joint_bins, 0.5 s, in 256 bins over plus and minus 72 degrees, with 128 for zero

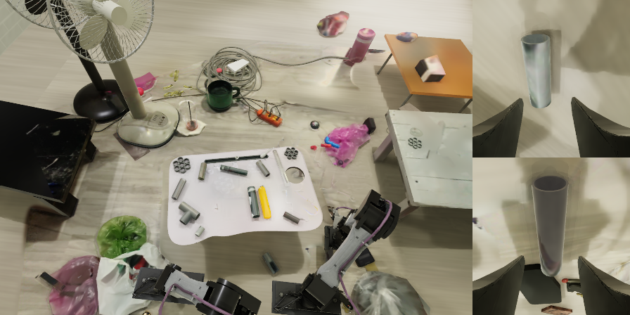R joints -35 140 53 0 1 -29, 218 -407 -195, 4 -4 -100, -10 -99 4, 57. L joints -109 133 28 31 -5 20, -46 11 -182, 0 -27 -96, -78 60 -17, 51. Camera -110 21 985, 55 3 -84, 9 -100 2

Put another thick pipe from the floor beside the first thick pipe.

128 138 133 130 128 127 167 128 128 128 128 128 128 150
